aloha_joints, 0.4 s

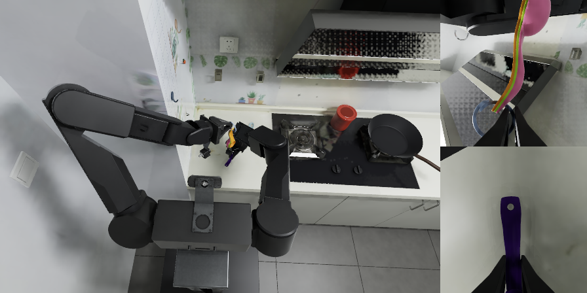R joints -68 10 104 -44 43 54 -61, 477 -90 47, -38 24 -89, 50 87 2, 15. L joints -33 -162 53 129 -14 -10 -20, 337 -60 531, 51 -77 -39, 70 63 -34, 6. Camera -185 -45 1271, 51 1 -86, 5 -100 1
[-0.584, -2.828, 0.928, 2.248, -0.241, -0.178, -0.349, 0.06, -1.181, 0.166, 1.817, -0.763, 0.746, 0.941, -1.063, 0.15]

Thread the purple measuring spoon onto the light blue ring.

[-0.584, -2.828, 0.928, 2.248, -0.241, -0.178, -0.349, 0.00, -1.220, 0.454, 1.562, -1.126, 0.555, 1.075, -0.768, 0.09]
